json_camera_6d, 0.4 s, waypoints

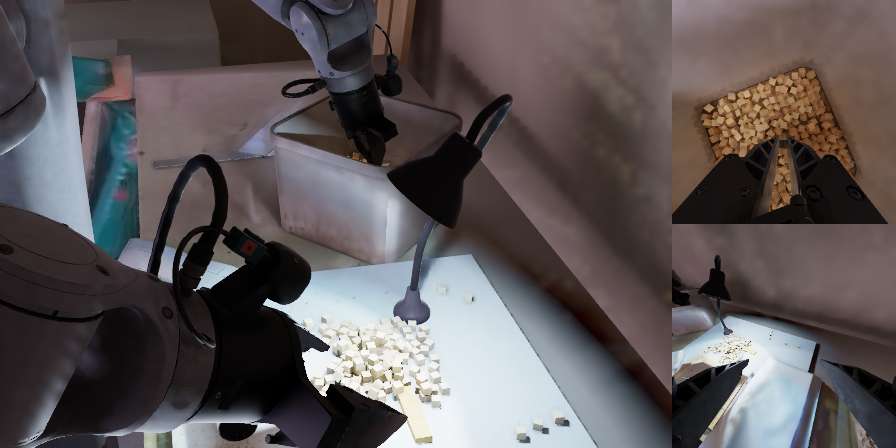R 12 102 547, 66 24 71, 59 43 -69, 82. L 55 -86 1262, 24 75 62, 54 43 -72, 8. Camera 655, 0 -86 -51
{"right": {"position": [0.012, 0.102, 0.547], "rotation": [0.467, -0.872, -0.147, 0.586, 0.430, -0.687], "gripper": 0.082}, "left": {"position": [0.055, -0.086, 1.262], "rotation": [0.806, -0.510, 0.299, 0.540, 0.428, -0.724], "gripper": 0.008}}

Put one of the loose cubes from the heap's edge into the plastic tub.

{"right": {"position": [0.012, 0.102, 0.547], "rotation": [0.467, -0.872, -0.147, 0.586, 0.430, -0.687], "gripper": 0.082}, "left": {"position": [0.049, -0.063, 1.275], "rotation": [0.814, -0.500, 0.296, 0.533, 0.439, -0.724], "gripper": 0.000}}
